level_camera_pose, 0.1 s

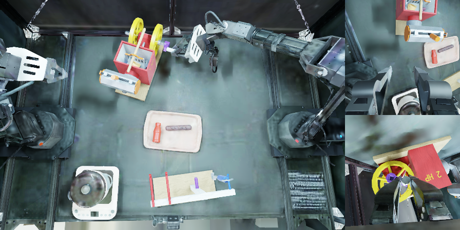R 33 743 417, -71 71 1, -28 -26 -92, 13. L -269 514 221, 29 95 12, 93 -25 -26, 33. Camera 850, 4 97 22, 100 -4 0
R508686354429571501472474408013 L433629305529595512593475474033

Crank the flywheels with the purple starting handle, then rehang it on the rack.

R510683358429571502472474408000 L433628305529595512593475474034
